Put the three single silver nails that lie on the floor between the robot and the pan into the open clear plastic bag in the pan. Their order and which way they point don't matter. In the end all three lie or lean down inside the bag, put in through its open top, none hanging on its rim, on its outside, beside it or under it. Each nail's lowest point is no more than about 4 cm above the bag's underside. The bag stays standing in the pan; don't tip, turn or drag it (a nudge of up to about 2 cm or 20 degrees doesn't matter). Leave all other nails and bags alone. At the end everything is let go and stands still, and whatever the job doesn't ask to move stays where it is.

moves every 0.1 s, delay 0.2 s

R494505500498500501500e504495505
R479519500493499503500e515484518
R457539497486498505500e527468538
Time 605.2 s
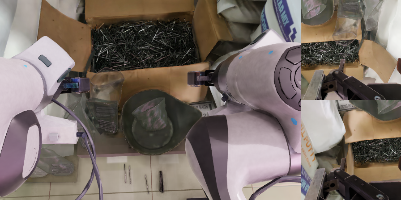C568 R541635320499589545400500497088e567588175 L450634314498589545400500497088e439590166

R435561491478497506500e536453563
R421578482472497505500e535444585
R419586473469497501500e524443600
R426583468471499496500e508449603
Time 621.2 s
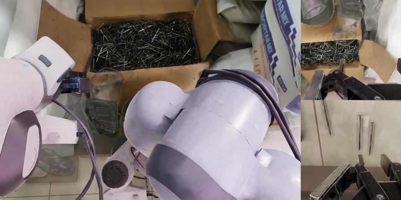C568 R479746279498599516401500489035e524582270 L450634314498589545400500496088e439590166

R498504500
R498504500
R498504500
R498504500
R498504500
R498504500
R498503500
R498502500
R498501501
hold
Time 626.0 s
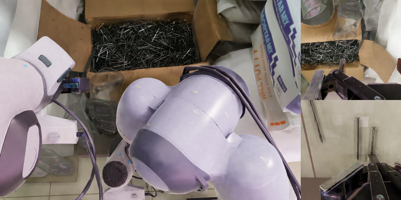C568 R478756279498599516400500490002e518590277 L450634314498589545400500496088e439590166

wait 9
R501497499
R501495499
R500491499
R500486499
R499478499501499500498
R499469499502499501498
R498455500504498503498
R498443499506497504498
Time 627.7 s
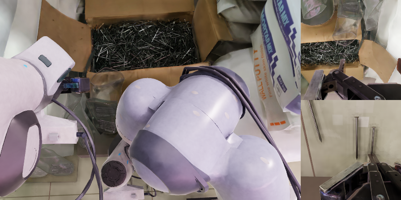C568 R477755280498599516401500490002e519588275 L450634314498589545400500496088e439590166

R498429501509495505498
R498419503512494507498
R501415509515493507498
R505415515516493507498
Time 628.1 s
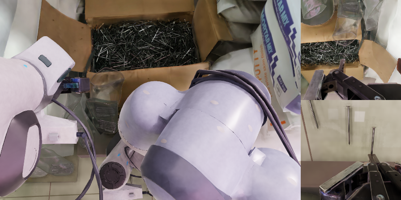C568 R473741282492597523401495486002e525580266 L450634314498589545400500496088e439590166

R509437511512495504498
R511460504507497502498
R512480498503499500498
R510491496
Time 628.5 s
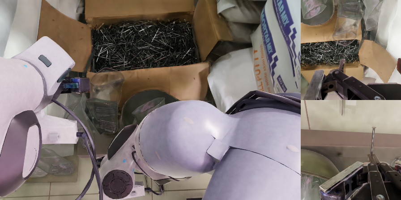C568 R471722287484592535403490480002e536570254 L450634314498589545400500496088e439590166

R508495496
R507495497
R506494498
R504494499
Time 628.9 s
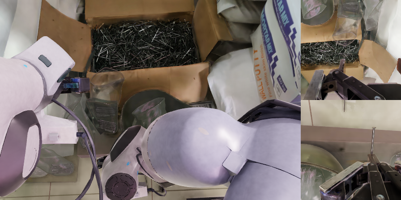C568 R473722286485593535402491480002e539568251 L450634314498589545400500496088e439590166

R503494500
R501495500
R500497499
hold
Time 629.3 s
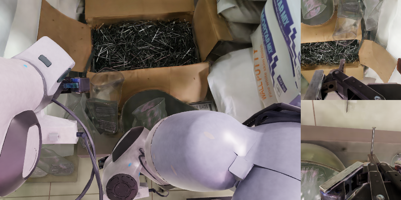C568 R474720286485592535402492480002e540567249 L450634314498589545400500496088e439590166

hold
R499502500
R499502500
R499502500
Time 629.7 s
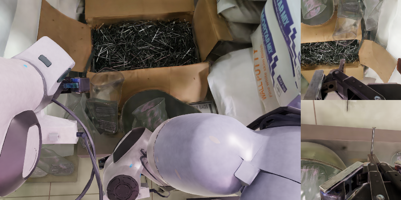C568 R474720286484592535403492479002e542567248 L450634314498589545400500496088e439590166

R498502500
R498502500
R499502500
R499502500
R501485514504498501498
R503468527508496502498
R508455545513494503498
R512446557516494503498
R517451556515494502498
R519461551514495500498
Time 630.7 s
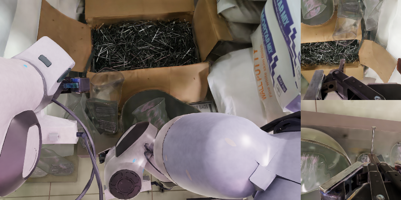C568 R475712296482589542404492475002e545566245 L450634314498589545400500496088e439590166

R519470545512495499498
R514481531508497499498
R512484533508497498498
R511485538509496498498
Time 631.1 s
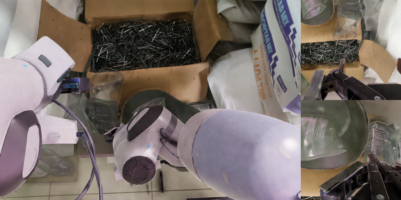C568 R481703310481584551404496471002e551564241 L450634314498589545400500496088e439590166

R513484546511496497498
R510487539509498498498
R510490540509499497498
R510492542509498496498
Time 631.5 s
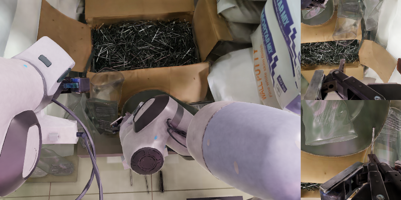C568 R485699321482580557405502467002e552564242 L450634314498589545400500496088e439590166

R510494543509498496498
R512499547509498495498
R513504549509498494498
R512510547509499494498
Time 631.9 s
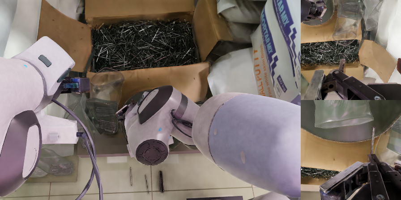C568 R489696330484576563406508466002e552564243 L450634314498589545400500496088e439590166

R510515544508499495498
R506521535506500497498
R504525528504500498498
R501527519503500499498
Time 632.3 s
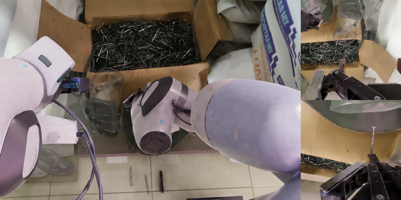C568 R495699341488571569408518466002e550566250 L450634314498589545400500496088e439590166

R498528512
R497526508
R494524506
R492520506
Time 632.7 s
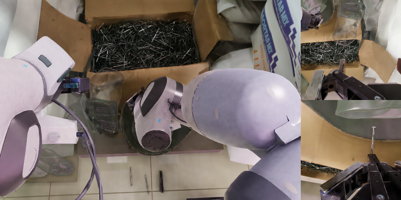C568 R497706343490571569408520467002e547567255 L450634314498589545400500496088e439590166

R491517506502499502498
R491513506502499502498
R491510505502499502498
R493509501503499502498
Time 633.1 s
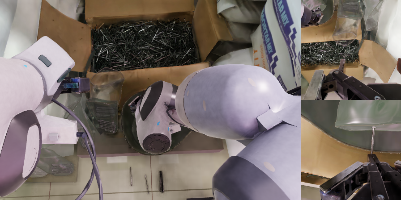C568 R498711342491572569408520467002e545569259 L450634314498589545400500496088e439590166

R495509498503499502498
R497510493503499502498
R499511490502499502498
R500510489502499502498
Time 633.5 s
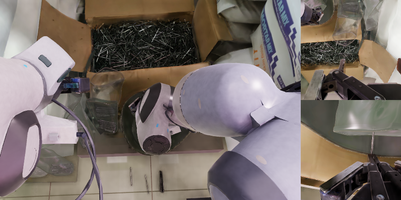C568 R498713341491571569408520467002e544570260 L450634314498589545400500496088e439590166

R500508491503499502498
R499506492503499502498
R498506493503499502498
R497505493503498502498
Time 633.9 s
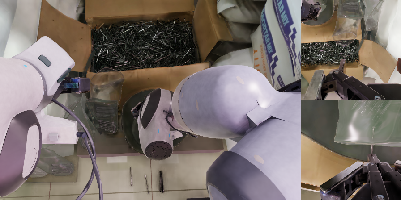C568 R500716338491572569408520467002e543570260 L450634314498589545400500496088e439590166

R498505494503498502498
R497503496503499502498
R496502498503499502498
R494501500503499502498
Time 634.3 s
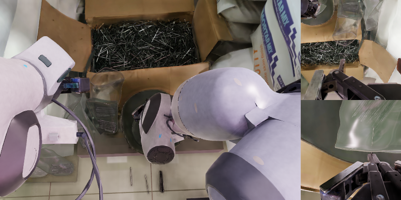C568 R501718336491572569408520467002e543570260 L450634314498589545400500496088e439590166

R494500500503499503498
R494500500503499503498
R494500501503499502498
R495500500
